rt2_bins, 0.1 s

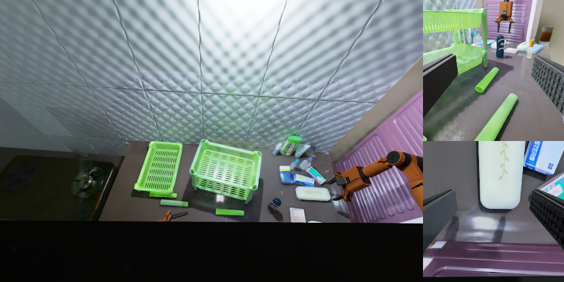R 381 -585 81, 0 14 -99, 100 -5 0, 72. L 223 84 147, 33 -94 -11, -94 -33 0, 73. Base. Camera 57 0 944, 59 0 -81, 1 -100 0

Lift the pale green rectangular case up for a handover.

0 130 127 127 128 128 128 0 128 128 128 128 128 128 0 128 128 128
